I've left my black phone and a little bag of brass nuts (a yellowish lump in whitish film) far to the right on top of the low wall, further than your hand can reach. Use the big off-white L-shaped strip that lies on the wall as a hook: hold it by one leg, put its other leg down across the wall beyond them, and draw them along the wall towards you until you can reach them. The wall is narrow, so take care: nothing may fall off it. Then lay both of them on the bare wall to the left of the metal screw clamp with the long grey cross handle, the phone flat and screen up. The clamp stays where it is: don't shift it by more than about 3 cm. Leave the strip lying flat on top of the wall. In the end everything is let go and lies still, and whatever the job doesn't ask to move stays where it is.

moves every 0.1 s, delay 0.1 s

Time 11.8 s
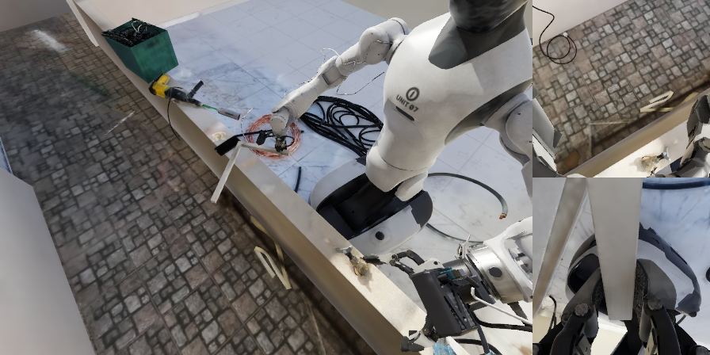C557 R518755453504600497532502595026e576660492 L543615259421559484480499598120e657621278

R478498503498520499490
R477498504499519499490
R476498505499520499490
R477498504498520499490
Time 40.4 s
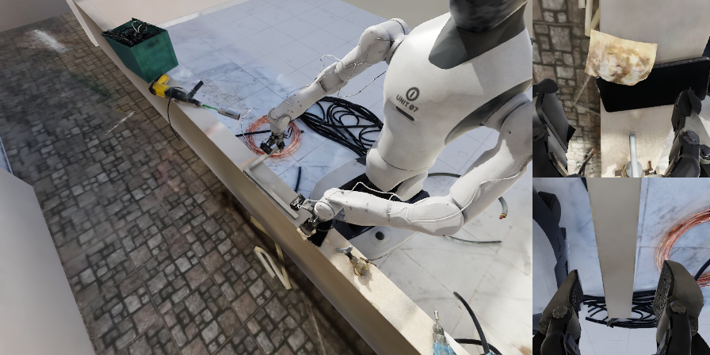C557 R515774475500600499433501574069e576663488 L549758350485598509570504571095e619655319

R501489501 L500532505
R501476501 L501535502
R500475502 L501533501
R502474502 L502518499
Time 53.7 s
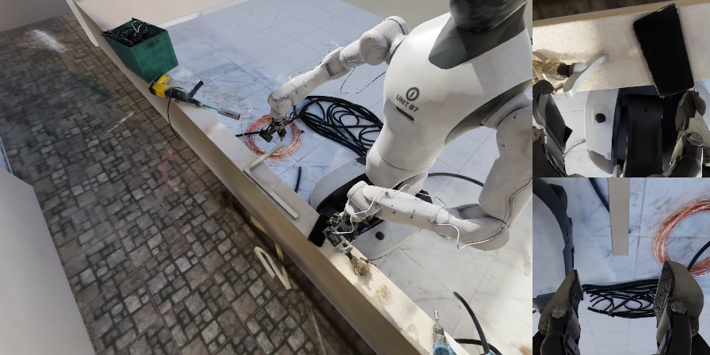C557 R515749475500600499433501574070e581654502 L571738332485598484442504581101e653663313

L488509518503488500500
L488510513502487501500
L491510515502488500500e494509547
L496507509501493500500e496505534
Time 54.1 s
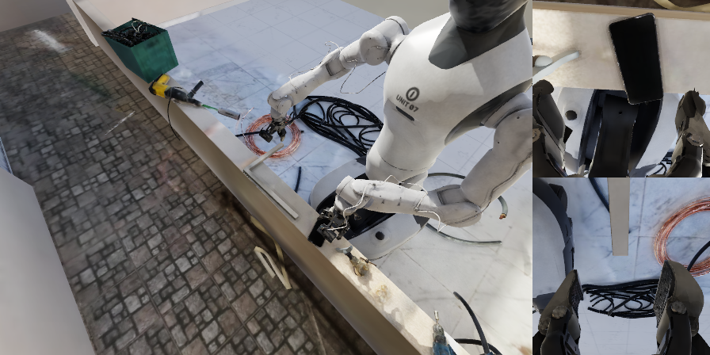C557 R515749475500600499433501574070e581654502 L564741339486597482427502568101e650670334

L497506509502494500500
L495506505500493500500
L494505505500494500500e494500525
L496504506501495500500e495500526
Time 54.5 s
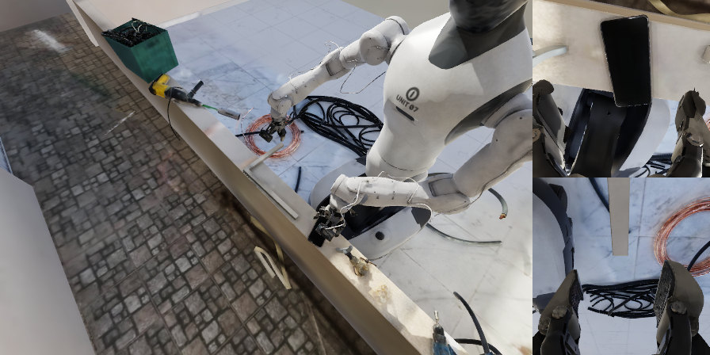C557 R515749475500600499433501574070e581654502 L563743341487598482422501563101e648671343

L497505506501495500500
L497505505501495500500
L497504504501495500500
L497502503500497500500e496497524
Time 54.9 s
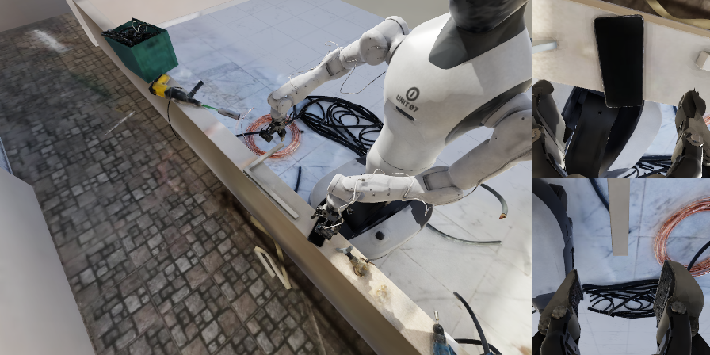C557 R515749475500600499433501574070e581654502 L561745344488598482418500557101e646671351

L498501501e498498521
L502502504
L502501500
hold
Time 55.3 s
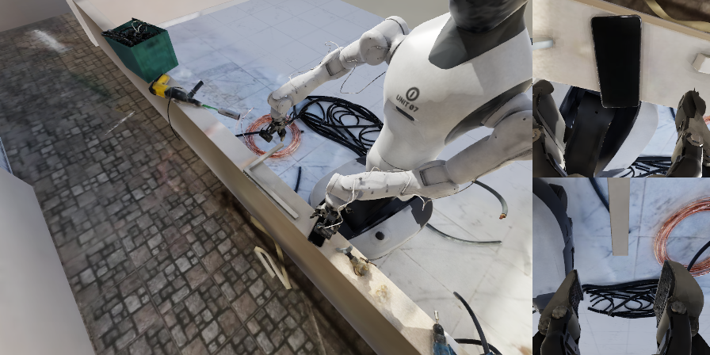C557 R515749475500600499433501574070e581654502 L561745344488598482417500555101e645670356

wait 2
L503515503505499498500
L506529507509499495500
L507531506508499494500
L505530505507498495500
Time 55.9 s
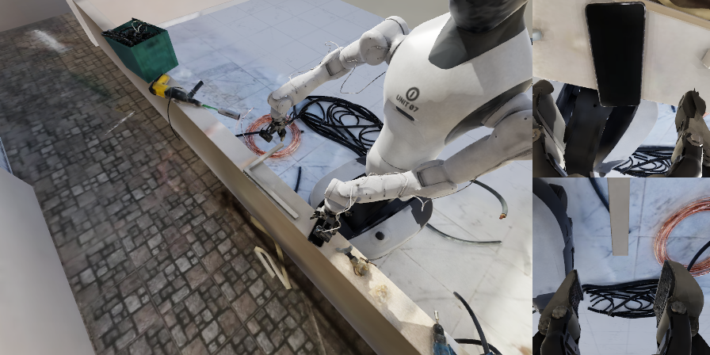C557 R515749475500600499433501574070e581654502 L563754347494599491416500555101e642669356

L505530505508498495500
L505528504507499495500
L502515501503499497500
L500512501
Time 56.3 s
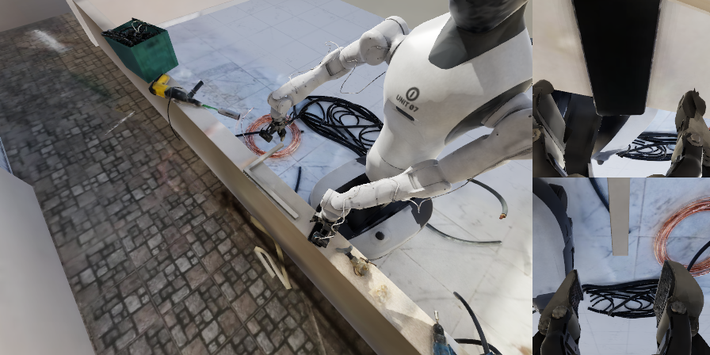C557 R515749475500600499433501574070e581654502 L564764348499600499415500553101e636668355

L499514501
L501515501
L500512501
L500509501
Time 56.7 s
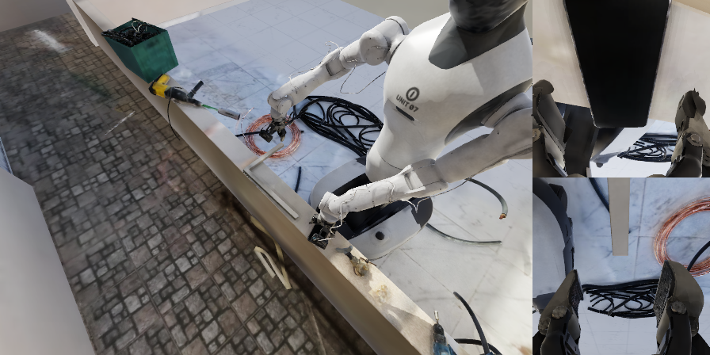C557 R515749475500600499433501574070e581654502 L564769348500600499415500553101e633667355

L500508500
L500507500
L500507501
L500507501
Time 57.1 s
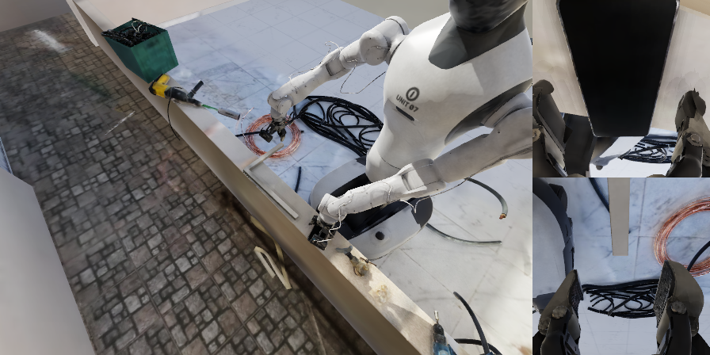C557 R515749475500600499433501574070e581654502 L564773349500600499415500553101e630666355

L500505500
L499502500
Le500500495
Le500501495
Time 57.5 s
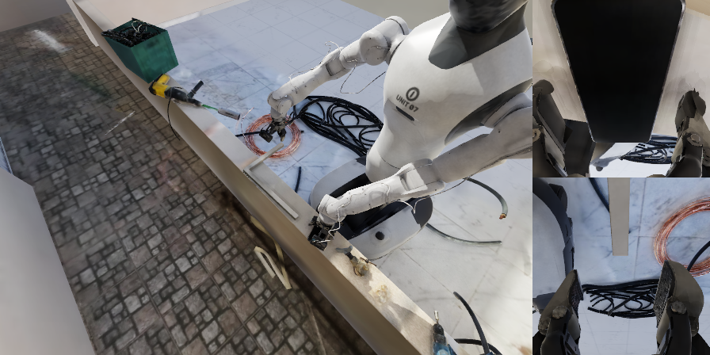C557 R515749475500600499433501574070e581654502 L564774349500600500415500553101e629666354

L500500497
hold
hold
L500500499500500500460
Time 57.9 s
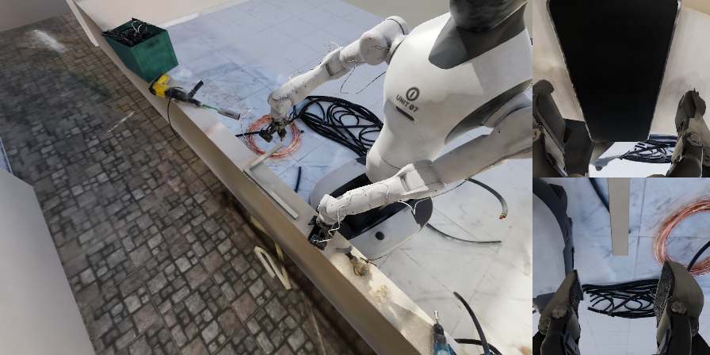C557 R515749475500600499433501574070e581654502 L564774349500600500415500553101e629666353

L500500499500500500460
L500500500500500500460
L499500501500500500460
L499500500500500500460
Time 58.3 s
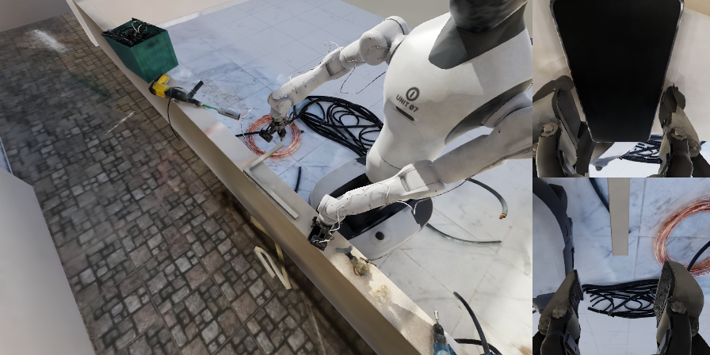C557 R515749475500600499433501574070e581654502 L564774349500600499415501553072e629666353

L500500500500501500460
hold
hold
hold
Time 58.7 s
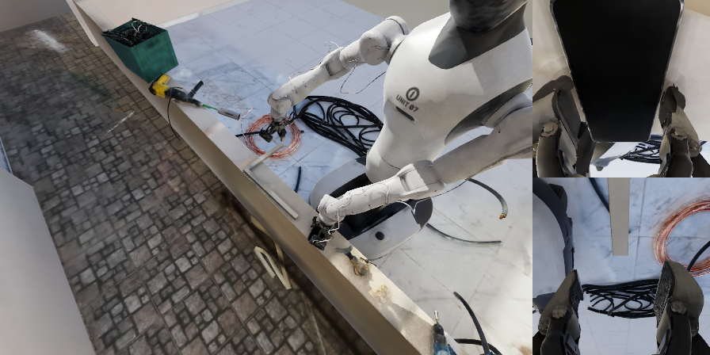C557 R515749475500600499433501574070e581654502 L564774349500600499415500553072e631666353

hold
L500484500
L500467500
L498454498499502503490
L499448497498504504490
L503446493497505504490
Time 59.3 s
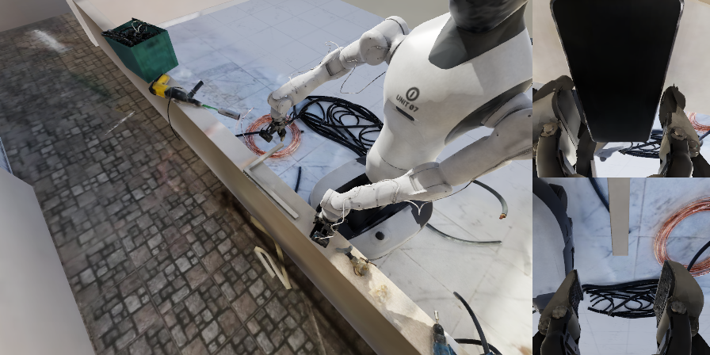C557 R515749475500600499433501574070e581654502 L565760348500600499417501555072e638669352

L504445491497506504490
L514455478497506504490e530504491
L522465468498506504490e536503491
L527482467500504501490
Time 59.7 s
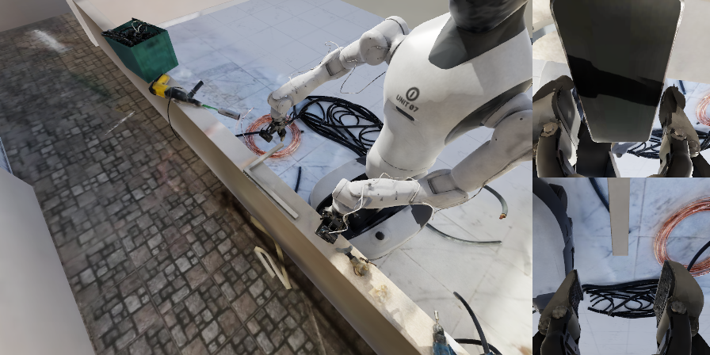C557 R515749475500600499433501574070e581654502 L571739340494600496422498563072e652671343

L524492469499504500490
L522495462496506500490
L513496482499503500490
L514499480499502500490e514499499
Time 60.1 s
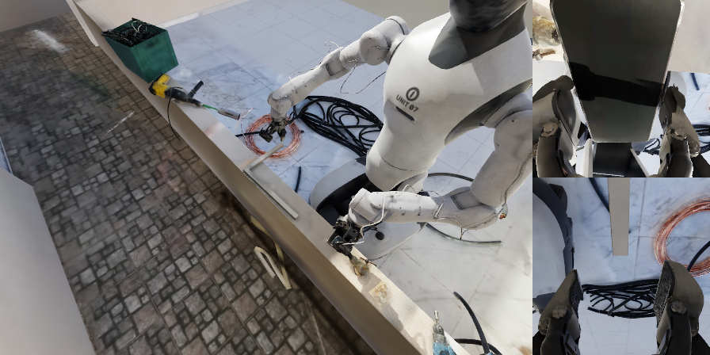C557 R515749475500600499433501574070e581654502 L580737329495600495426500567072e662669328

L518499476500503501490e519497498
L523500470500502500490
L515499480
L514499480499501500490
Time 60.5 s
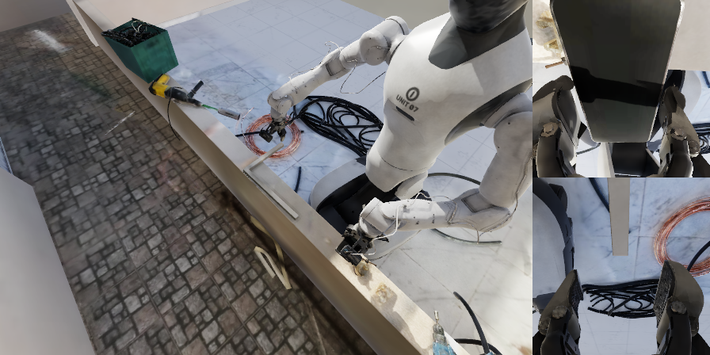C557 R515749475500600499433501574070e581654502 L587737321495600496429500570072e668668326

L518499476500503500490
L523500469499502500490
L514499479
L515501480499502500490e514488480
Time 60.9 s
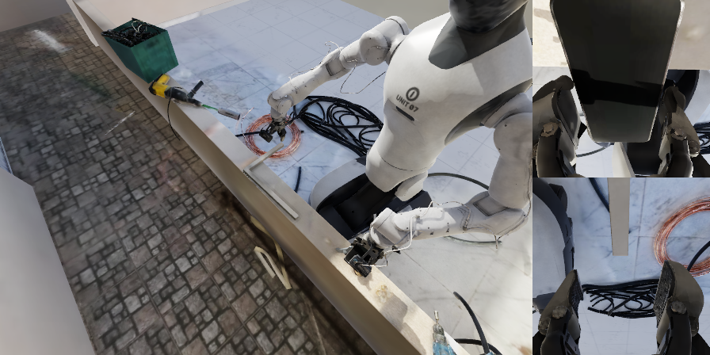C557 R515749475500600499433501574070e581654502 L594737311495600495431500573072e675665322

L518502476500504501490e518484475
L524503468498504500490
L516502480
L516504481
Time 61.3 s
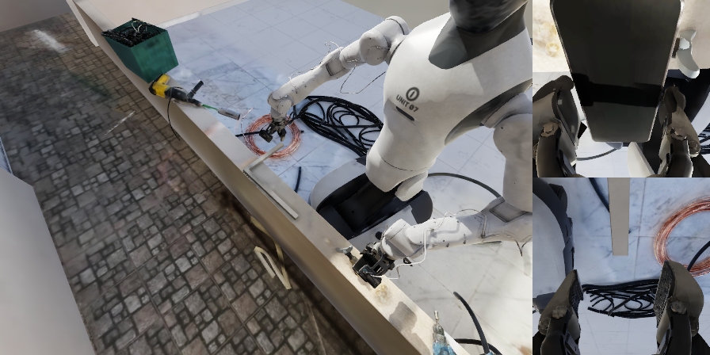C557 R515749475500600499433501574070e581654502 L601738302494600495435500576072e681660315

L519507476501500499490e511485483
L524509470e512482480
L516505478
L516507482
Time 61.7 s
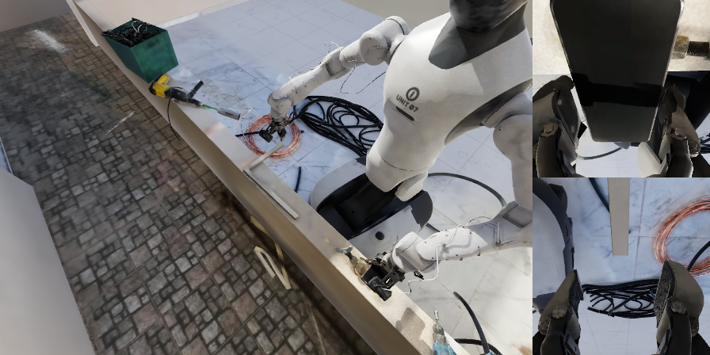C557 R515749475500600499433501574070e581654502 L609741293495600496435500576072e686655310

L519510478501500499490
L524512471e506490490
L515508480e504492491
L516509481
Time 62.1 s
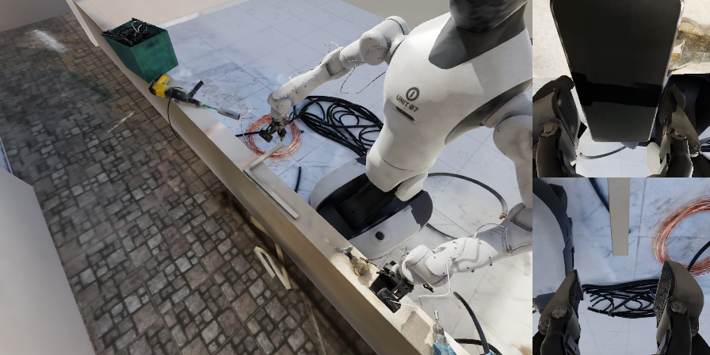C557 R515749475500600499433501574070e581654502 L616745284496600497435500576072e688652308

L518512478501500499490
L524514472
L514508481
L515508482500499499490
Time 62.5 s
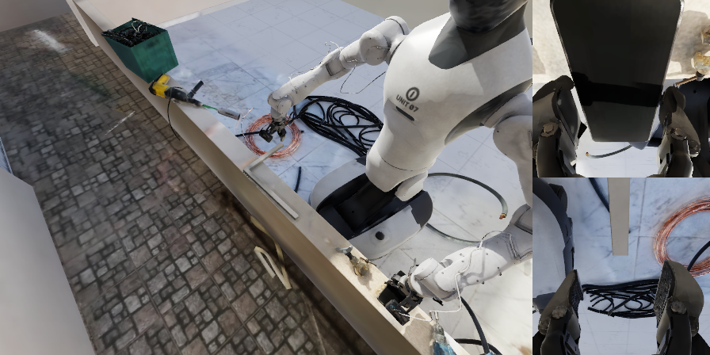C557 R515749475500600499433501574070e581654502 L623749277498600498436500577072e688650306

L518512478
L523514471500499499490
L514508481
L512512483500498499490
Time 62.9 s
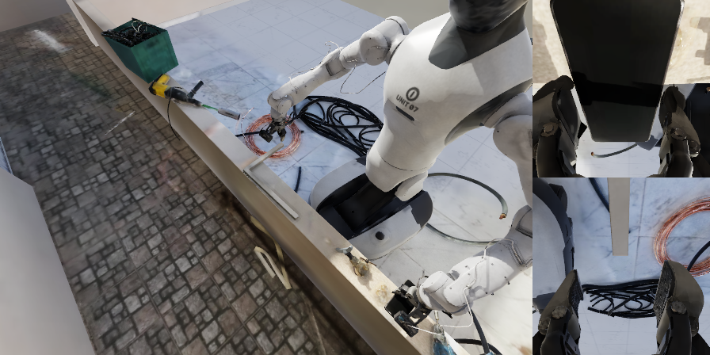C557 R515749475500600499433501574070e581654502 L630754269499600499436500577072e688650305

L513520481
L516523480501499499490
L510515487
L502514493
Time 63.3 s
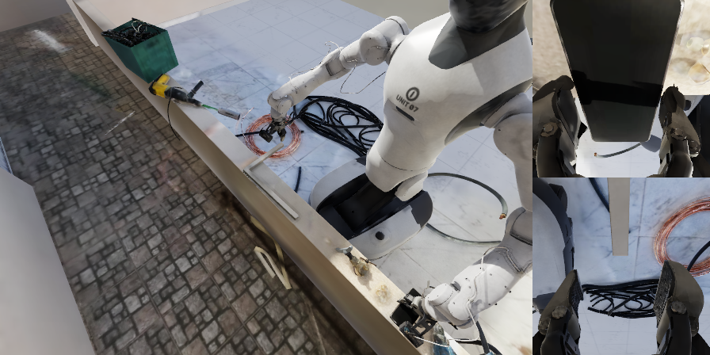C557 R515749475500600499433501574070e581654502 L636761262500600500436500577072e683652304

L499517498
L500518500
L499514499
L499510498
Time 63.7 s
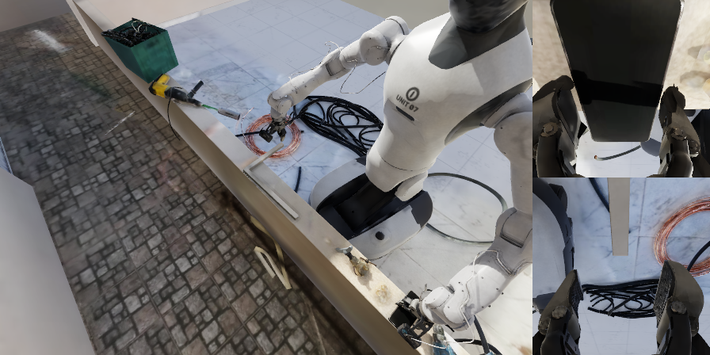C557 R515749475500600499433501574070e581654502 L637768261500600500435500576072e678654305

L499508498
L499508499
L498507499
L498507499
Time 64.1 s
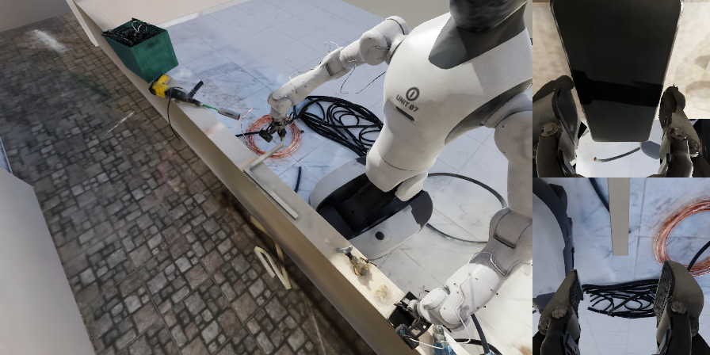C557 R515749475500600499433501574070e581654502 L637771261500600500435500576072e676656305

L499507499
L499504499
L499501499
L498500499
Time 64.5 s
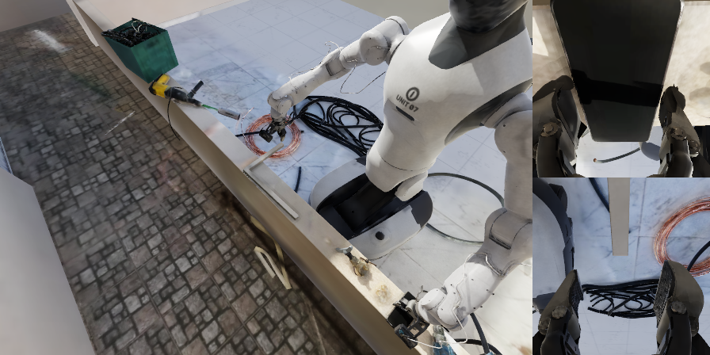C557 R515749475500600499433501574070e581654502 L637774261500600500435500576072e673656305

hold
hold
hold
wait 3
L500500500500500500523
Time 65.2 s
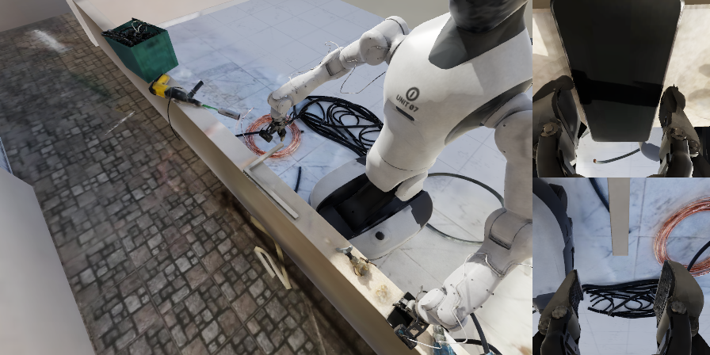C557 R515749475500600499433501574070e581654502 L637774261500600500435500576072e673656305

L500500500500500500523
L500500500500500500519
L500500500500500500505
hold
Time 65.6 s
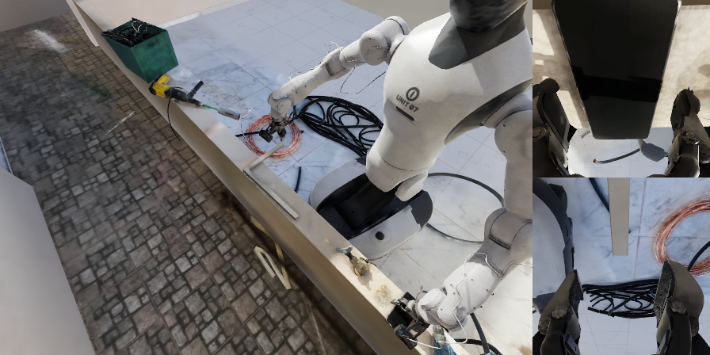C557 R515749475500600499433501574070e581654502 L636774261500600500435500576094e674656305

hold
hold
L500477500
L500453500
L500443498
